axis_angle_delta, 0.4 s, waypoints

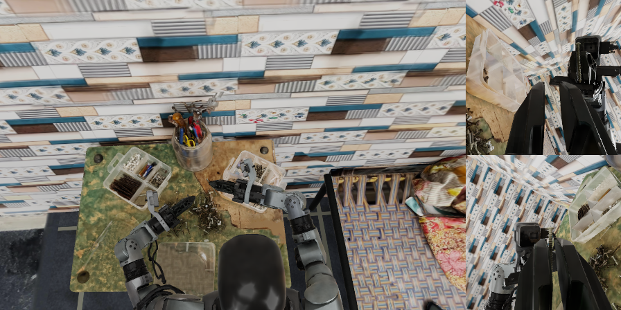R 334 85 182, 29 95 -6, 44 -19 -88, 5. L 306 146 145, 60 -80 8, -40 -21 89, 12. Camera -38 52 1095, 45 -2 -89, -3 -100 1

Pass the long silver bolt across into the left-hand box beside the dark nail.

right position: 0.2 -0.3 0.5; rotation: 0.98 -0.01 -0.22 1.1; gripper: 0.0
left position: -0.9 -2.2 0.6; rotation: -0.99 -0.09 -0.06 9.7; gripper: 1.2
